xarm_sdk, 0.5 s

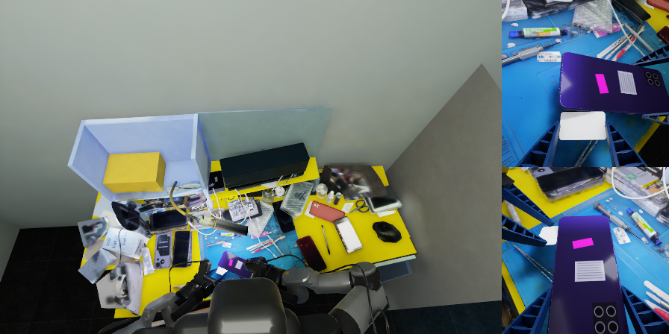R 271 -20 73, 35 68 -64, 89 -46 0, 73. L 260 90 74, 56 -55 -62, -44 -83 34, 46. Camera 63 -42 1348, 49 -2 -87, -6 -100 -1
right.set_servo_cartesian([270.7, -20.3, 73.4, -179.9, -50.0, 62.6])
right.set_gripper_position(614)
left.set_servo_cartesian([259.7, 90.0, 73.5, 151.7, -44.9, -7.0])
left.set_gripper_position(391)

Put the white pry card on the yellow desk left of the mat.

right.set_servo_cartesian([270.5, -20.3, 73.3, -179.9, -50.0, 62.6])
right.set_gripper_position(490)
left.set_servo_cartesian([268.1, 103.3, 74.0, 152.0, -45.2, -7.2])
left.set_gripper_position(274)
